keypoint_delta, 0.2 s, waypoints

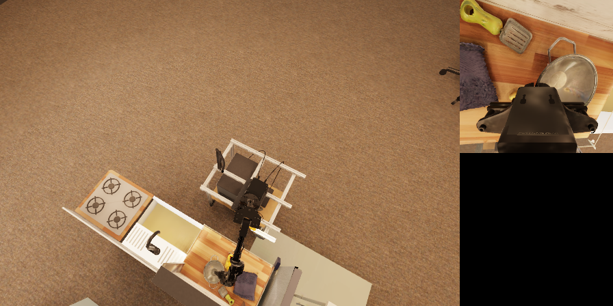R -31 1280 3, -23 97 8, -93 -24 27, 6. Camera 1335, 0 90 44, 100 0 0

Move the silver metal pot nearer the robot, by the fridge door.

R494502535490497496501500488
